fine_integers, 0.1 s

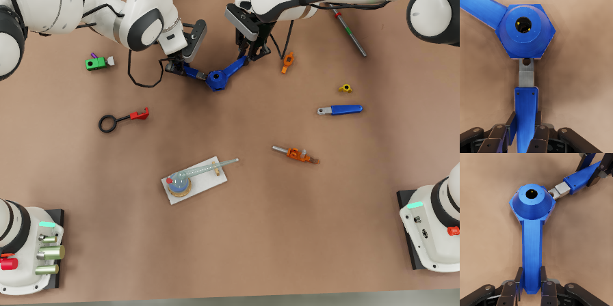R 505 -68 22, -27 36 -89, 80 59 0, 24. L 485 117 17, -6 -12 -99, -92 40 0, 27. Camera -185 -6 1067, 34 0 -94, -5 -100 -2
50501,-6809,2211,-12226,-24178,-2861,2388,48481,11671,1703,16590,-25345,1031,2670

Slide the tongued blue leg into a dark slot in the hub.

50505,-6815,2222,-12215,-24198,-2844,30,48481,11671,1703,16590,-25345,1031,4216
